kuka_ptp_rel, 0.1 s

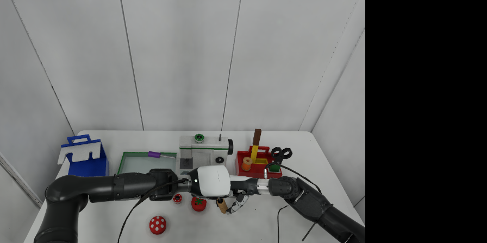R joints -41 -49 54 8 16 -2 38, 390 -131 68, -68 62 -40, 71 68 -16, 25, tips -59 129 173, -54 178 166, -41 122 106, -59 127 97, -85 124 93. L joints -67 28 -78 -7 38 -3 -8, 388 -105 150, 26 -23 -94, -2 -97 23, 7, tips -6 138 181, -6 165 177, 5 124 115, 24 130 113, 45 130 116. Camera 9 5 828, 74 1 -67, 0 -100 -1

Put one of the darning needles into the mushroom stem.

R: GRIP(0.0)
L: PTP_REL {A1 0.16, A2 -0.16, A3 -0.10, A4 0.35, A5 0.29, A6 -0.07, A7 0.34}
L: GRIP(0.0)
